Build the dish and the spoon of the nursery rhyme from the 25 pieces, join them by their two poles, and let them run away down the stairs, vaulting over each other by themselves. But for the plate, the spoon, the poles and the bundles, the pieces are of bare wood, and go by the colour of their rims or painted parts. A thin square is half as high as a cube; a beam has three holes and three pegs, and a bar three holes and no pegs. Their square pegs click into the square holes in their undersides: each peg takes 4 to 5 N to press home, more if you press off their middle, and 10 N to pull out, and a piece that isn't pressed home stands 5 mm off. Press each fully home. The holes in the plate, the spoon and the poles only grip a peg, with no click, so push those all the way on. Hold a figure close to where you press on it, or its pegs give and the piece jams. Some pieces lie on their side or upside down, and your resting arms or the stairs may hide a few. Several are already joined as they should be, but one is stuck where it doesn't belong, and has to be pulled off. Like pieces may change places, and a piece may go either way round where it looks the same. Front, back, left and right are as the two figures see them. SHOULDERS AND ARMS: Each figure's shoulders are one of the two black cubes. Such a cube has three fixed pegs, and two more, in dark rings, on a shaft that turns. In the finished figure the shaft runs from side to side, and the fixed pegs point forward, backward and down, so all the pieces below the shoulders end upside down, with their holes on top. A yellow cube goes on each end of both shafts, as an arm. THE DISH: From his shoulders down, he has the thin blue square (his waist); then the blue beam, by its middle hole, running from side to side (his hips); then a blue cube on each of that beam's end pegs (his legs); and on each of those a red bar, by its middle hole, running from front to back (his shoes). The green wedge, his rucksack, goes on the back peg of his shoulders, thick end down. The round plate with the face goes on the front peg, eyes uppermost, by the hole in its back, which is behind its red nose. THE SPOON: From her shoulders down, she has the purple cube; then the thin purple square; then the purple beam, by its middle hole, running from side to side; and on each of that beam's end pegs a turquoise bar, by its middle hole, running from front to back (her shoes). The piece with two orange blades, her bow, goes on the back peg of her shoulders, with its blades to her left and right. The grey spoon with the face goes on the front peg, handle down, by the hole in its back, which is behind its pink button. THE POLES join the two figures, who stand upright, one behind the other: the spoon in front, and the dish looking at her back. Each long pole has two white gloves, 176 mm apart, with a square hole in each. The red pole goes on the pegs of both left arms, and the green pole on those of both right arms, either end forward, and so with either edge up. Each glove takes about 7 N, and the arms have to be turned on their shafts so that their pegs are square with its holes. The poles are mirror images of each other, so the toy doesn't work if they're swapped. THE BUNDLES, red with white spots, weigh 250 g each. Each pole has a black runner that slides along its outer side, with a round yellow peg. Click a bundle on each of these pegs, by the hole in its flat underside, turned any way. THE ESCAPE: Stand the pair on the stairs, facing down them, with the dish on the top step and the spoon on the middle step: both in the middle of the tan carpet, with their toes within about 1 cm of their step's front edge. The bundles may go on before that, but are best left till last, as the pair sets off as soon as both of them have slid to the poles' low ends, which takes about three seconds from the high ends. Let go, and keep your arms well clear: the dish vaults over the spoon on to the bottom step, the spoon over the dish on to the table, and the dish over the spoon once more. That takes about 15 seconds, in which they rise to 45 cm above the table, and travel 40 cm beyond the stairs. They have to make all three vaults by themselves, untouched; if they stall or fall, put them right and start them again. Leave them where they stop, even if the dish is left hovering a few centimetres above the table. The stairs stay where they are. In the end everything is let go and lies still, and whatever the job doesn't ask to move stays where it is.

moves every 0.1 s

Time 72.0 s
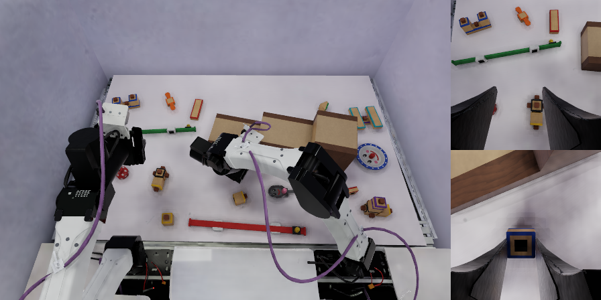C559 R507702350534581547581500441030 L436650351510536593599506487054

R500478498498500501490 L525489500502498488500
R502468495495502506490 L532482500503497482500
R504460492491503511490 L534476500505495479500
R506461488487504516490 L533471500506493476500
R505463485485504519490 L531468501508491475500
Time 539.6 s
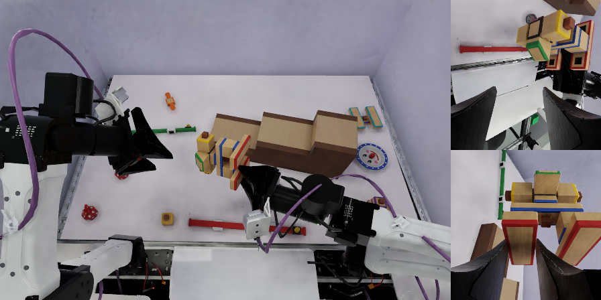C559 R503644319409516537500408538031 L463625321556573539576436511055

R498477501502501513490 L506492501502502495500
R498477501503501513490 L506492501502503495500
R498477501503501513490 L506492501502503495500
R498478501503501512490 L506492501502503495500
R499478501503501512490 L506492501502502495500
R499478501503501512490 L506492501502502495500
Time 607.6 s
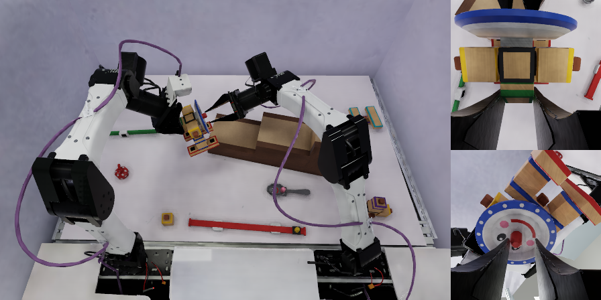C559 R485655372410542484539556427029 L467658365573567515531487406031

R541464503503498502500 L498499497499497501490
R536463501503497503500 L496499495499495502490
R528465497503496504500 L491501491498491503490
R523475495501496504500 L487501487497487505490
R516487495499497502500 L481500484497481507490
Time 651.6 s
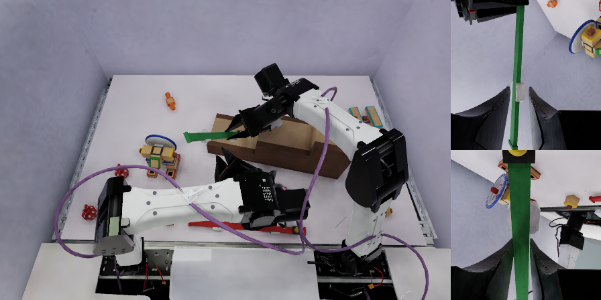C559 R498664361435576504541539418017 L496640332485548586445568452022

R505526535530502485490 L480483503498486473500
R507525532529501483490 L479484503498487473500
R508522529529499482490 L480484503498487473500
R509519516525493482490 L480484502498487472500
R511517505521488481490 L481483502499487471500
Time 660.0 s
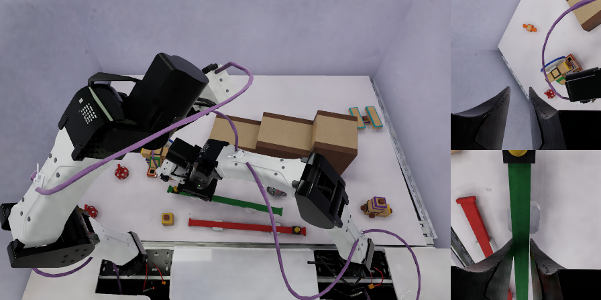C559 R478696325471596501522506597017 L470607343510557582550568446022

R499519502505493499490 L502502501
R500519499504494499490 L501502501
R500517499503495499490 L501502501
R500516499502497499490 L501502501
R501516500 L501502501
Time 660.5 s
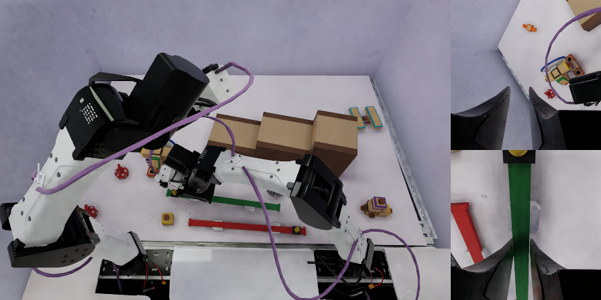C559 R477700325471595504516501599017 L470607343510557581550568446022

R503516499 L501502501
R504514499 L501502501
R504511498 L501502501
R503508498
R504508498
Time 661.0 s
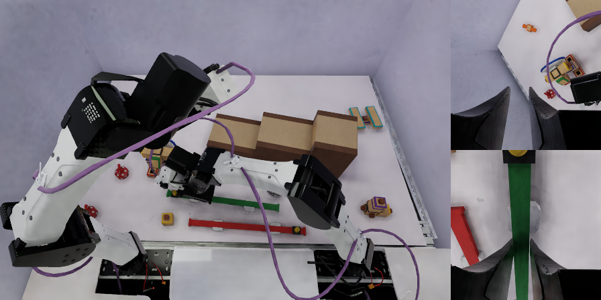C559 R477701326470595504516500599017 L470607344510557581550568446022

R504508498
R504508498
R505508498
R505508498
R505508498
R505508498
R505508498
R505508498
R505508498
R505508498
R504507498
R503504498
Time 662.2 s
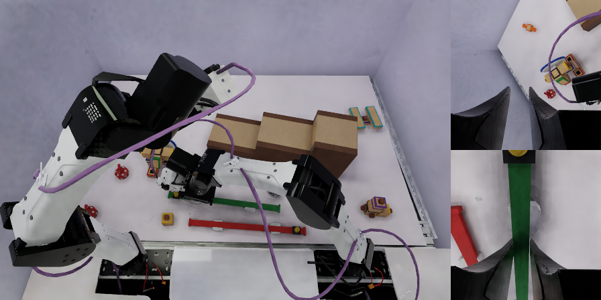C559 R478703325472596504515501599017 L470607344510557581549568446022

hold
hold
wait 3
R500502500
R500504500
R499506500
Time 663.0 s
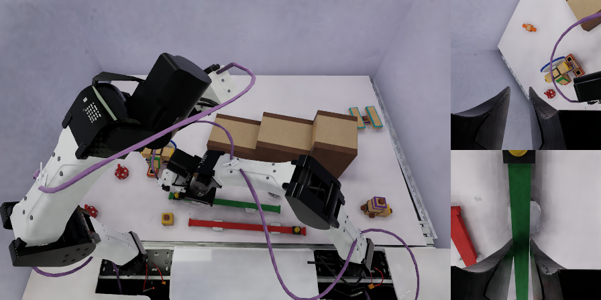C559 R478704325472596504515501599017 L470607344510557581549568446022

R499507500
R498507501500499501490
R499507501
R499507500
R499507501
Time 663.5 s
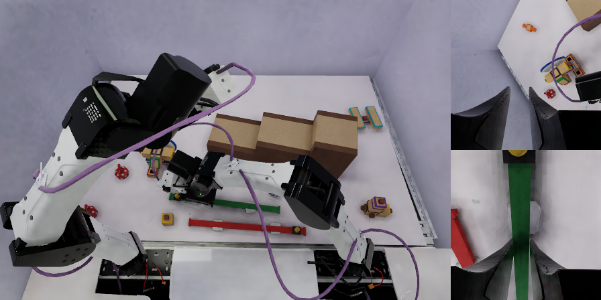C559 R478706325471596504515501599017 L470607344510557581549568446022

R499506501
R500506500
R501506500
R501506500
R501503500
R501500500
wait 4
R501501500500500499540 L496503497499501501540
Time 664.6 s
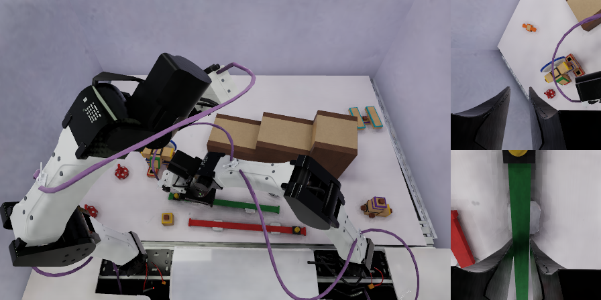C559 R478706325471596504515500599018 L470608344510557581549568446027

R501501500500500499540 L492507494497503502540
R501500500500500499540 L485514487495506504538
R501500500500500500517 L479516480493508504511
R502497500500500500513 L476519472492512503507
R502494500500500500508 L477521469491514502500
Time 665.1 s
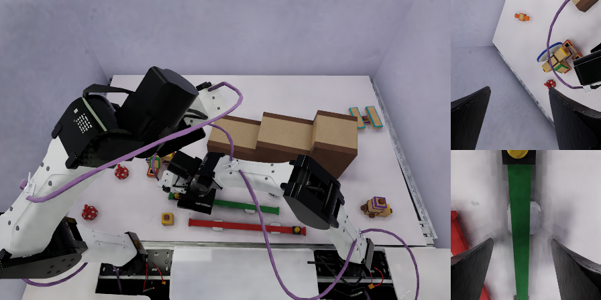C559 R478706325471596504515500599069 L463615339511564576541567438070

R503493500 L481523470491514502500
R505487500 L487524469491516501500
R508481500 L491527467490518500500
R508479500 L494524471491516499500
R516468503499501500500 L497523470491517498500
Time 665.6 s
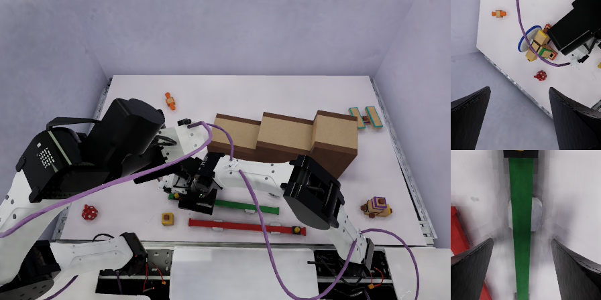C559 R479706324473596503514501599069 L456624328522572566529560425070

R524457506498502501500 L500523470491517497500
R525452507498503502500 L502524472491516497500
R532451510496504502500 L504527474490516498500
R539458510495505501500 L507528475490515498500
R545466508492505499500 L509532476489515498500
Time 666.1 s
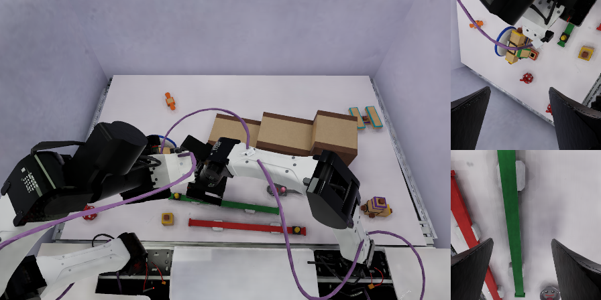C559 R488694328473596503518502598069 L454634319532578554517551416070

R550471505491505499500 L511536480487513500500
R550471503491505500500 L513538485486512500500
R549472501491505501500 L514539489486510501500
R548471499491505502500 L513540493486508502500
R548472498491506503500 L513541496486506504500
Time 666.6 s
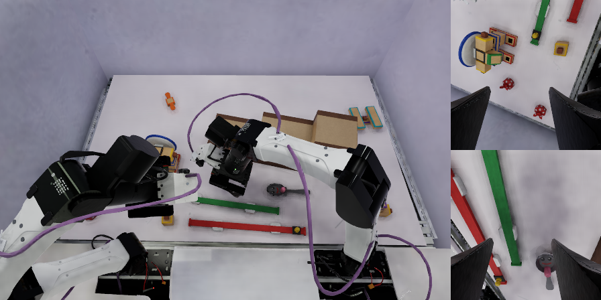C559 R505687331474597497527510596069 L456649314533587538507538408070

R548475496490506502500 L512540498487504505500
R549476494491507503500 L510541499487503506500
R548477493491507503500 L507541499487501507500
R548478490491507504500 L505539499487500506500
R548478490492508504500 L502539498487499507500
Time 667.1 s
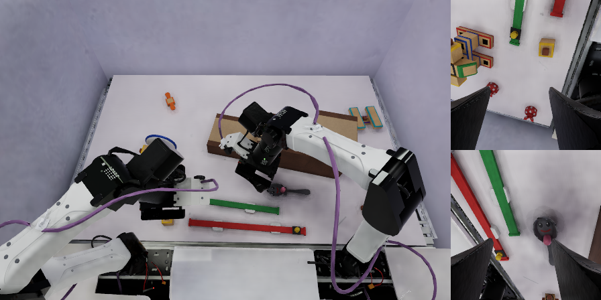C559 R523681332472596492537518591069 L457665314521595523503523403070

R548479489492509505500 L500540497487499507500
R547480487493509505500 L498539496487499508500
R546481486494510505500 L496538493488499508500
R546482485495511505500 L494539492488498508500
R545483484495511505500 L492539490488498508500
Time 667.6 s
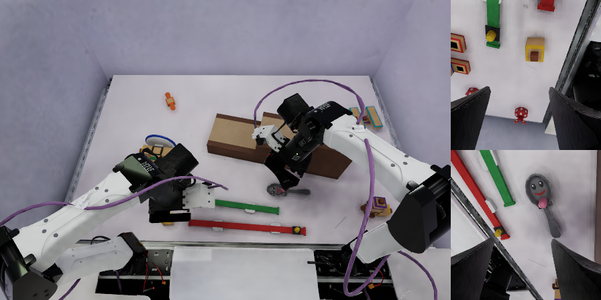C559 R541676331467594494549523584069 L454681313507599510503509401070

R545485484496512506500 L492535491489498507500
R545486483497513506500 L494530491491498506500
R543488482498512505500 L495525492493499504500
R542489481500513505500 L496521493494499503500
R541490480501514505500 L497517494496499502500
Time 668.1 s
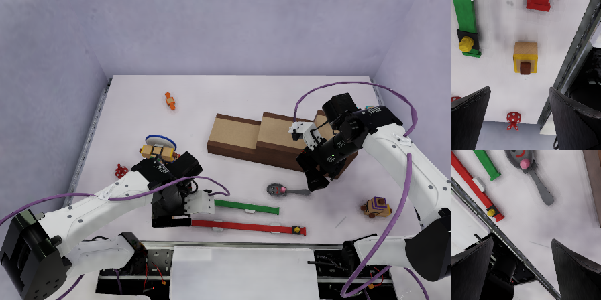C559 R559672328463593503564523573069 L452692312500600502505502400070

R535493480500513504500 L499512495496499501500
R535494480502515504500 L499508494497500501500
R535496479503516504500 L499504494497500501500
R526498481502512504500 L498502493496500501500
R526499481503514503500 L497501492496500501500
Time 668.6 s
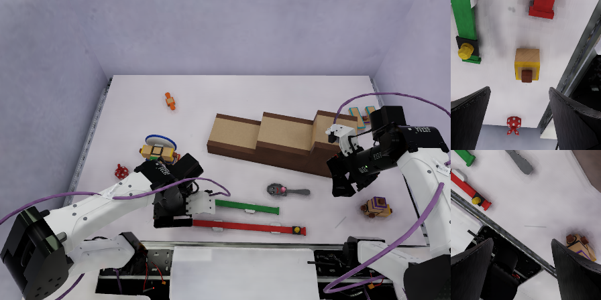C559 R575670323465592517579519558069 L452695312501600503505503400070

R525501482504515502500 L497501492496500502500
R529505480505519502500 L497501492496500502500
R532506481507521501500 L497501492496500502500
R528507483508520500500 L497501492496500502500
R526509486508519500500 L497501492496500502500
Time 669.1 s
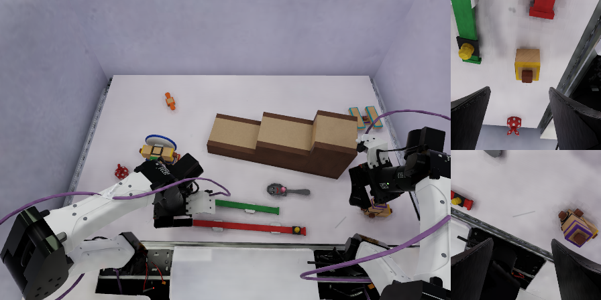C559 R587673316474591533592513536069 L452695312501600503505503400070

R525511489508519500500 L497501492496500502500
R526512494510520500500 L496501492496500502500
R526513497511520499500 L496501492496500502500
R526513499512519497500 L496501492496500502500
R526514501512518496500 L497501492496500502500
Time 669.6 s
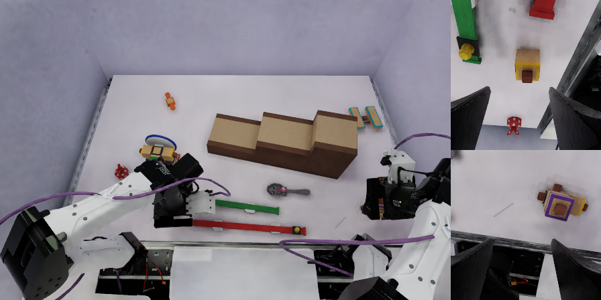C559 R598678310491588546600507507069 L452695312501600503505503400070

R524513503512516496500 L496501492496500502500
R521510505511513496500 L497501492496500501500
R516508508510509497500 L497500493496500501500
R513507510509506497500 L497500493496500501500
R510507510508504498500 L498500493497500501500
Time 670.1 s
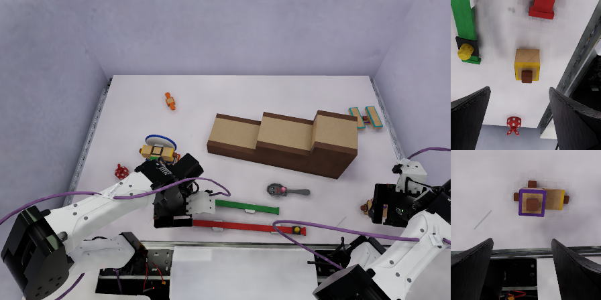C559 R605684309503585552600502492069 L452695312500600503505503400070

R508506510507504498500 L498500493497500501500
R507503509507504499500 L498500493497500501500
R505503510506503499500 L498500493497500501500
R503503510505503500500 L497500493497500501500
R502505511505502501500 L497500493497500501500
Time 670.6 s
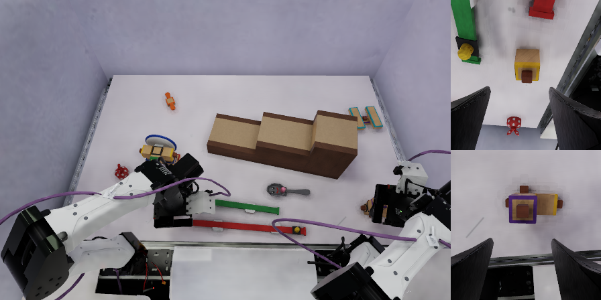C559 R607686310506584554599500489069 L452695312500600503505503400070

R501503509504502501500 L497500493497500501500
R501501508504502501500 L498500493497500501500
R500499506503502501500 L498500493497500501500
R500500505503502501500 L498500493497500501500
R500500504 L497500494497500501500
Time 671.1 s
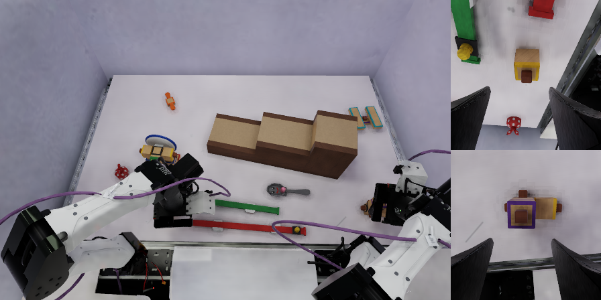C559 R608687311507583555599500488069 L452695312500600503505503400070

R500500504 L497500494497500501500
R500500504 L498500494497500501500
R500500504 L499500495
R499500504 L499500495
R499500503 L499500496
R499500503 L499500496
R500500503 L499500496
R499500503 L499500496
R499500503 L499500496
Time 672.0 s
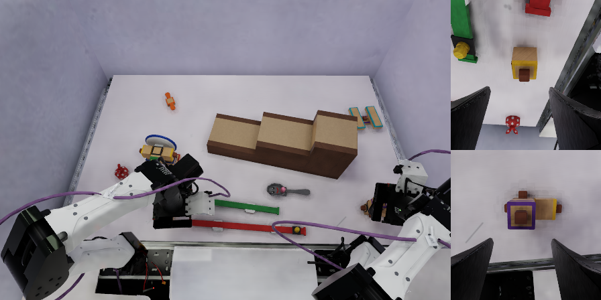C559 R608687312507583555599500488069 L452695311500600501505501400070

R499500503 L500500497
R500500503 L500500498
R499500503
R500500503
R500499503
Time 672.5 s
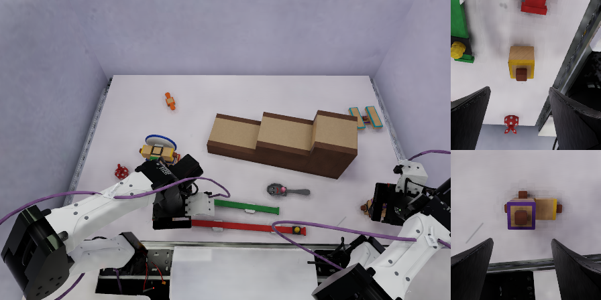C559 R608687312507583556599500487069 L451695311499600500505500400070

R500499503
R500502505 L501505499
R500505506502500500500 L502510499500499499500
R500511510 L501516499
R501514513 L502520500
R503511512 L505515504502499498500
R505510512502502499500 L506513506503499498500
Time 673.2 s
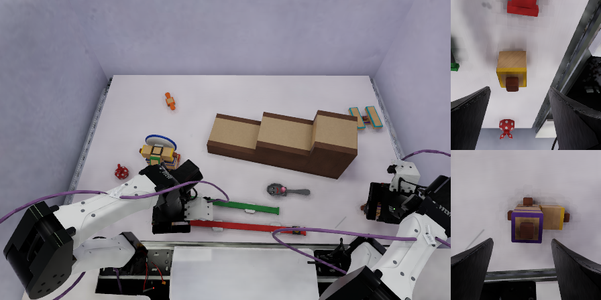C559 R607691314505583556599501490069 L450700308497600496506497400070

R507508511503503499500 L507512507504499497500
R506508511502502499500 L506513506503499497500
R505506509 L505511505503499498500
R504505509 L506509506503499498500
R504506509502502499500 L505509506503499498500
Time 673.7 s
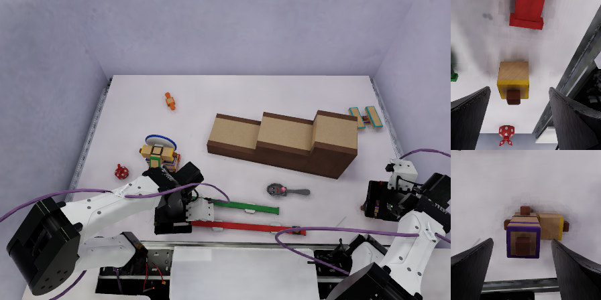C559 R608694317505583556599501489069 L450703309497600497506497400070

R504506508 L505509505503500498500
R504506508 L504508505503500498500
R504505507 L504508505503500498500
R503503506 L505505505503500498500
R503501505 L504504505
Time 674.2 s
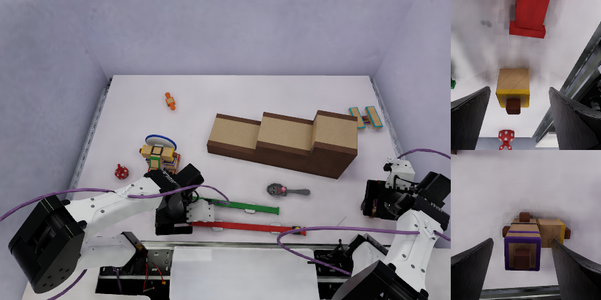C559 R608697318506582556599501489069 L450706309498600498506498400070

R503500504 L504502505
R503499503 L504502504
R502500502 L503502504
R502500502 L503502504
R502500502 L503502503
R502500502 L503502503
R502500502 L503502503
R502500502 L503502503
R501500501 L503502503
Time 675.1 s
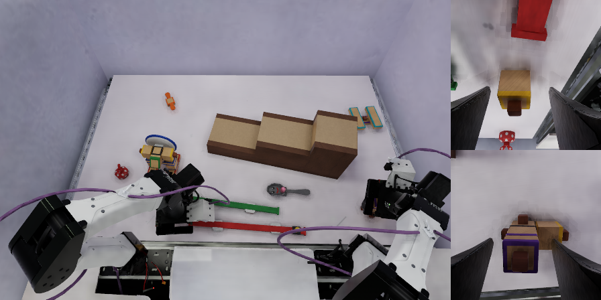C559 R608697319507582557599500488069 L451706309498600498506498400070

L503501503
L502500503
L501500502
hold
hold
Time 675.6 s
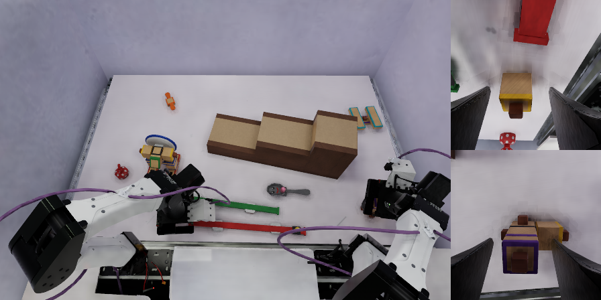C559 R608697319507582557599501488069 L452706310499600499506499400070

R501499500500500499460 L500500501500500500460
R501499500500500499460 L500500501500500500460
R501499501500500499460 L500500501500500500460
R500499501500500500468 L500499501500500500468
R500499501501500500469 L500499501500500500470
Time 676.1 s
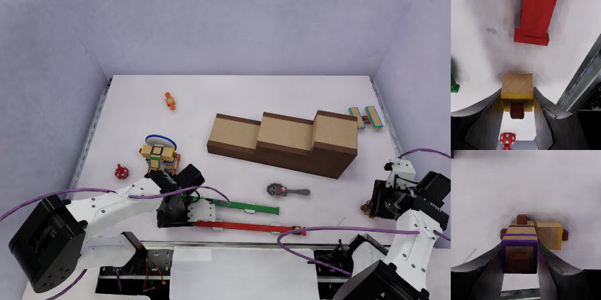C559 R609697319507582557599500487031 L452706310499600499506499400031

R500499501501500500469 L500499501500500500470
R500499501501499500469 L500500501500500500470
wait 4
R500496501 L500496501
R499493501 L500493501
R497484502500499501490 L501484501500498500490
R494475503500498502490 L502475502499497500490
R481468503498497508490 L503470503498491500490
R470464505497497514490 L503470504496485499490
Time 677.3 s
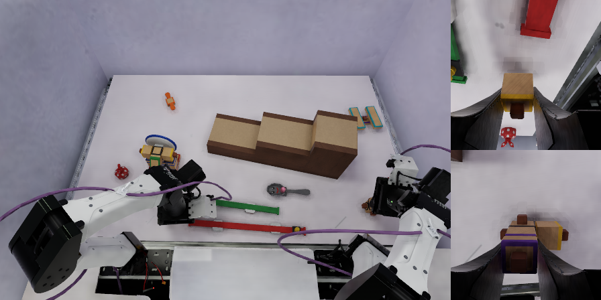C559 R607692320505582557599502489031 L453702311500600499509499400031

R467473502496497515490 L500477501495484500490
R459478498492498520490 L499482499493481500490
R455481494490498522490 L501485498492480501490
R461482495492499519490 L501487498493483500490
R459479495492499519490 L504487500494482499490
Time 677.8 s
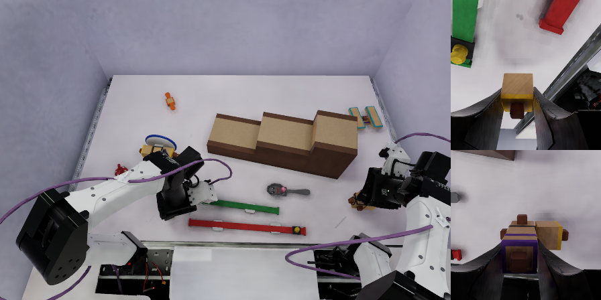C559 R595685321486585551598520493031 L453698312500600493529493405031

R457478493491500520490 L504487500493481499490
R461479494491500517490 L504487500494483499490
R459476493490500518490 L505487502494482499490
R457476491489500519490 L505487501494481499490
R461476491490500518490 L505487500494482499490
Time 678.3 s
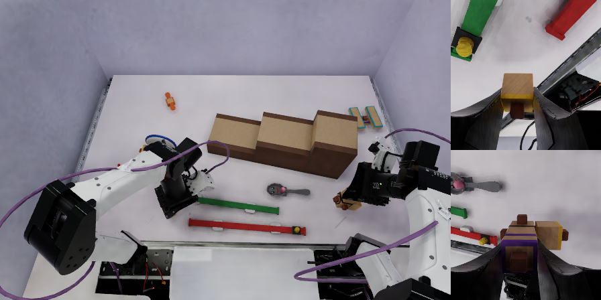C559 R582680321470585543593536494031 L454696313502599487548487413031

R458474490490500519490 L506487501493482499490
R457472489489500519490 L507487500493481499490
R458472489490499518490 L507487500493482499490
R456469488490499519490 L508486500493482499490
R455468488490499519490 L509485499493482499490
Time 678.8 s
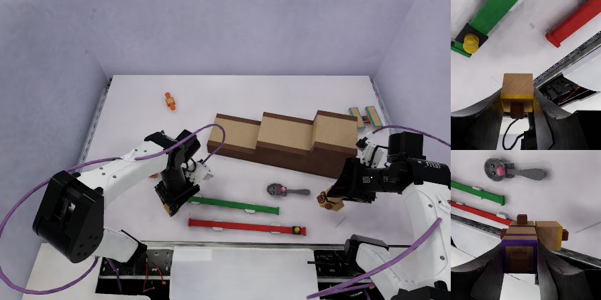C559 R568674319453582534586551494031 L457694315506598481564482425031

R456468487490499518490 L510485499493482499490
R455467487490498519490 L511483499492481499490
R455466486489498520490 L512482498492480499490
R460468487489498519490 L511482498492481499490
R458467488488497519490 L514481496491480498490
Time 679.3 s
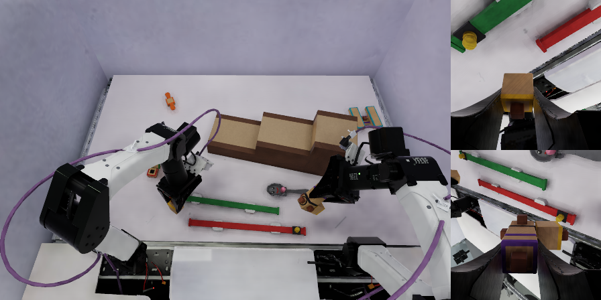C559 R553666315437574523575566492031 L460690315510597476577477441031

R457465489488496520490 L515479495490479498490
R463469492490497517490 L514480495491482498490
R461469493489496517490 L517477495490480498490
R458470494487495518490 L519475494489478498490
R453474495483492518490 L523471493487476498490
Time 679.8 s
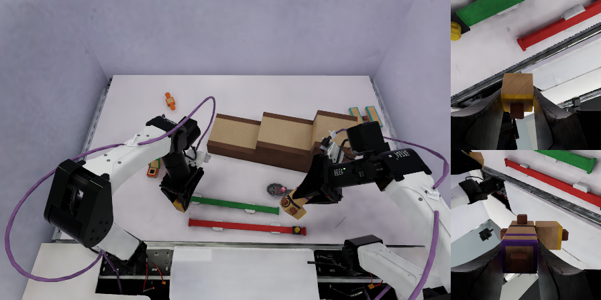C559 R540661312425566507564575485031 L466686315517594471588472461031

R451477497481491518490 L525468492486475497490
R452485500479492515490 L526466491485474497490
R453490502479492513490 L527465490483474497490
R454498502479493511490 L527465490482475497490
R455504502478493509490 L527466491482476496490
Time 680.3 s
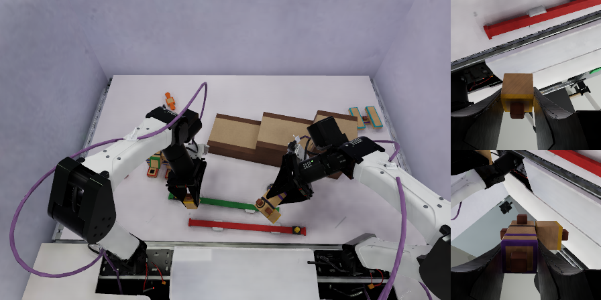C559 R523664312419555483558576471031 L475677314529589465594466491031

R467501502484495507490 L520472492485482497490
R470506500484495506490 L518473494486483496490
R472510498484495505490 L518472496485483496490
R474510496484495504490 L517474497487485496490
R475513494484495503490 L518472500485483495490
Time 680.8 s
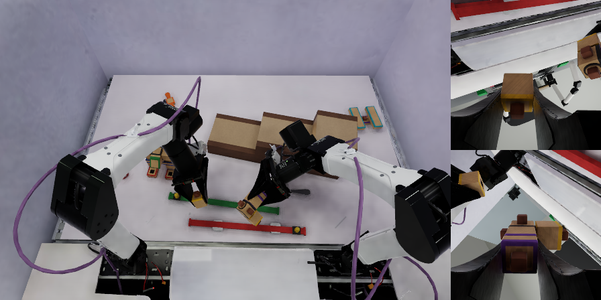C559 R513672313419550468559570460031 L481671313538583459592464513031

R477511493485495503490 L519471501484481494490
R483504494488496504490 L515474501486484495490
R486499495490497503490 L517474503486484494490
R488492497492498503490 L517474504485484493490
R490489498494498503490 L516477504487486494490
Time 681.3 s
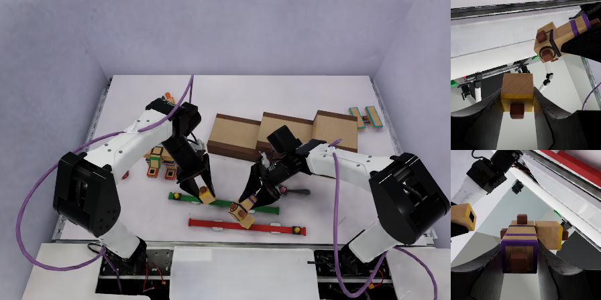C559 R507678312420547462560566455031 L486666314548576456587464533031

R492489497494497503490 L515482502488488494490
R494488498496498504490 L515486499491490495490
R495486499497498504490 L515489499492492495490
R495485499497498504490 L515492498494493496490
R496486498497498504490 L513496496495495496490
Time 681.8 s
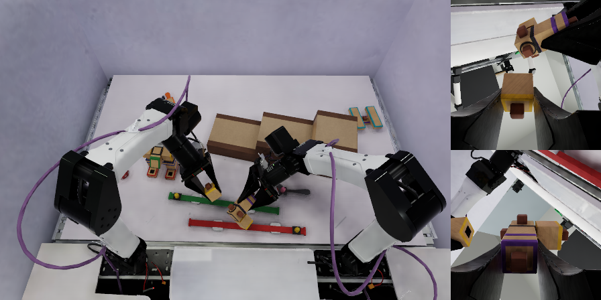C559 R507678312420546461560565454031 L490664315555571456582465545031

R496486498497498504490 L512498493495496497490
R496486498497498504490 L510499493496498497490
R496486498497498504490 L508497494498498497490
R496486498497498504490 L506495495498498497490
R496487498497498503490 L504493496499499497490
